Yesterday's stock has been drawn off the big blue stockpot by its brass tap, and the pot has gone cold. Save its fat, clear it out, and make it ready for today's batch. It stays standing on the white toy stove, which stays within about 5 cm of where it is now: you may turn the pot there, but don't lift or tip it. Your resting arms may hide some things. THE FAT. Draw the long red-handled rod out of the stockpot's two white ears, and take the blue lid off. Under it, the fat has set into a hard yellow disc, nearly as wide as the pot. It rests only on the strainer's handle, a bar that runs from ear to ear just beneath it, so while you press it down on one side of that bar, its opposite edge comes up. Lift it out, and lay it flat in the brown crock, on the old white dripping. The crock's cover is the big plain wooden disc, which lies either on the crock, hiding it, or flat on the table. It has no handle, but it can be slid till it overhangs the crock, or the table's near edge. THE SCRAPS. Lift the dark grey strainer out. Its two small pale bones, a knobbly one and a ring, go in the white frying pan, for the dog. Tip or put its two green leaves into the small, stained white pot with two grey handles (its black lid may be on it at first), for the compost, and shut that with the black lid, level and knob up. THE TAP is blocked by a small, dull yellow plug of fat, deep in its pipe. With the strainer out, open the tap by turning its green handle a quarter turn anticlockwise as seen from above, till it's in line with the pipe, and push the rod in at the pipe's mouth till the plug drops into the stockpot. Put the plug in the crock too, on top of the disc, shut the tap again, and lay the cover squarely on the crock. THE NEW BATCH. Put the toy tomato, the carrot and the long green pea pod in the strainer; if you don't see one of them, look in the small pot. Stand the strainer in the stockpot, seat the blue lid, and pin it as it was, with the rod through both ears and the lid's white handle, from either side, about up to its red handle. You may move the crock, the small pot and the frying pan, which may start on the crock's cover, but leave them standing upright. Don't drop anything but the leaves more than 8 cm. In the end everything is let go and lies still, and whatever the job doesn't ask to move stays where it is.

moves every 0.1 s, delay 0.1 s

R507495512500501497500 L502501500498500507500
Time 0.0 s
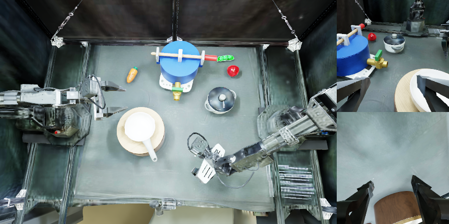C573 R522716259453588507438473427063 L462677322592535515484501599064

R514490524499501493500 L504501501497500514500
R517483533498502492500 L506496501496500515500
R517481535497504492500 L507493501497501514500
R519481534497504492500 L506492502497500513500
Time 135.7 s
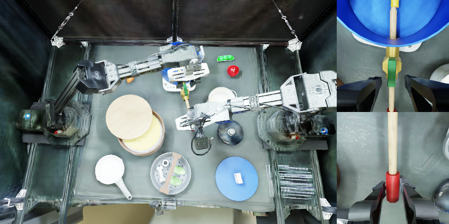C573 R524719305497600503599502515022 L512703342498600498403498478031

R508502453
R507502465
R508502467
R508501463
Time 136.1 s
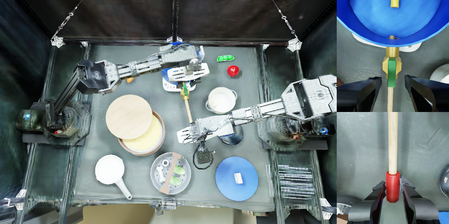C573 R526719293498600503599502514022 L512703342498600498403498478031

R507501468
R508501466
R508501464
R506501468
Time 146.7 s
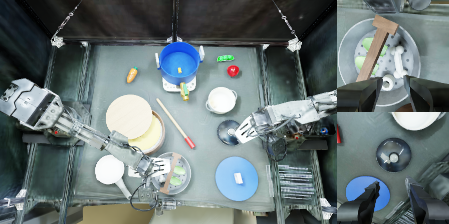C573 R567693296497600501584502554043 L491713252529595486596472510028

L497514498
L496513498
L497509499
L498508498
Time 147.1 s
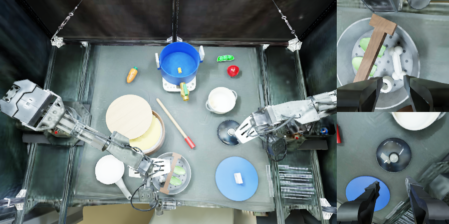C573 R567693296497600501584502554043 L491714252528595487596473510028

L498508498
L498507498
L498507499
L498507499
L499505499
L499505499
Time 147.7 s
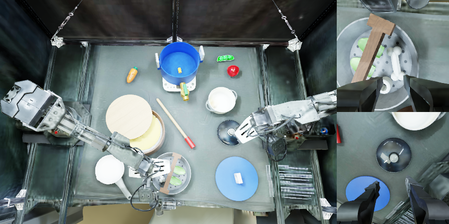C573 R567693296497600501584502554043 L491715252527595487596474509028

L499505499
L499505499
L499504499
L498504499
L498504499
L499503499
L499504500
L499503500
hold
L499502500
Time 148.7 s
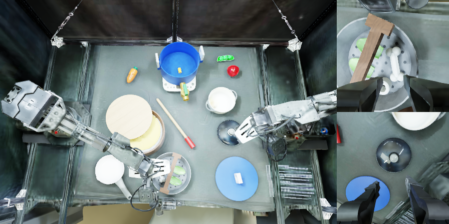C573 R567693296497600501584502554043 L490716251527595487596474509028

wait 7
R489499510500503500500 L503510498
R478499520500506500500 L505521497
R479497518500505500500 L504518498
R476496521500506501500 L504514498
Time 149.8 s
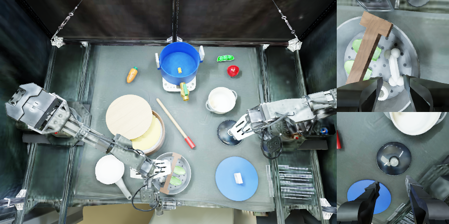C573 R564694299498600501586501551043 L491720251527596487596475509028

R472495523499506501500 L504512498
R467495529499508501500 L505514498
R475495523500506501500 L504509498
R475495522500506502493 L503507499
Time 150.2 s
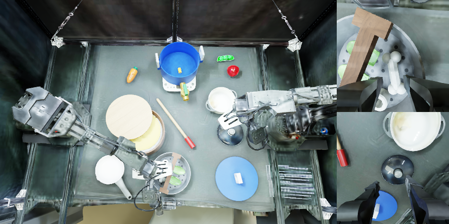C573 R556693306499600500590501544043 L492725250526596487596475509027

R471494525499506502493 L503504499
R467494531499508502495 L502506499
R475494524500506502500 L503505499
R475494523500506502500 L502506499
